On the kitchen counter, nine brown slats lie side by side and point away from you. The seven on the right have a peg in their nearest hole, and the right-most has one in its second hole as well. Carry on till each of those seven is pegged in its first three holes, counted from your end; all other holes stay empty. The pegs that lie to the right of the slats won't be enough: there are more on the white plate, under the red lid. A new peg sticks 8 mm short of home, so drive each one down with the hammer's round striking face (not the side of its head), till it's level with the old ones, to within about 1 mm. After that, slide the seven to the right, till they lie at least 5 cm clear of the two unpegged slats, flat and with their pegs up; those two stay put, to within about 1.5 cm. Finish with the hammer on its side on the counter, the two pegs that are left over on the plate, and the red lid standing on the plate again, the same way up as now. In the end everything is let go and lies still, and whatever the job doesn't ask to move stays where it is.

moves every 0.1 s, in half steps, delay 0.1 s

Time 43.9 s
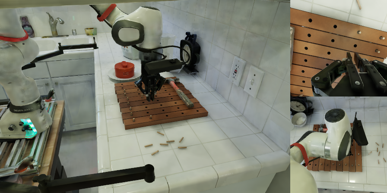C530 R505604421503600494412500453015e400481424

R490490446461496470500
R490490449462492469500
R491490451462490469500
R490490452465488469500
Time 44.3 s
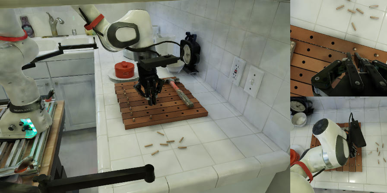C530 R508603411520593469415500448015e397480424

R491492453468486469500
R491492453471482470500
R491492453473478470500
R491500453476472473500
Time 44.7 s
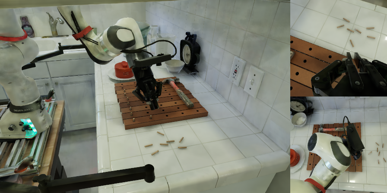C530 R510603404534582454419500441015e397480423

R489510455479470473500
R487528462482466478500
R489546470488462482500
R486560483494466489500
